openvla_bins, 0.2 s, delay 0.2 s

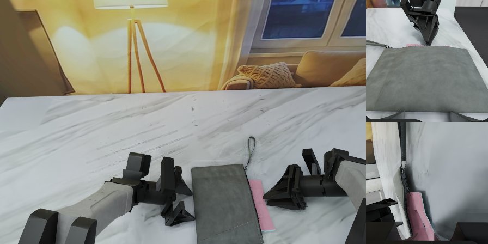R 243 221 730, -78 19 60, 51 75 42, 25. L 19 238 734, 93 21 29, 7 70 -71, 74. Camera 696, -2 -71 -70

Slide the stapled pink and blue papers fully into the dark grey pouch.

125 127 127 128 127 127 0 128 128 128 128 128 128 255
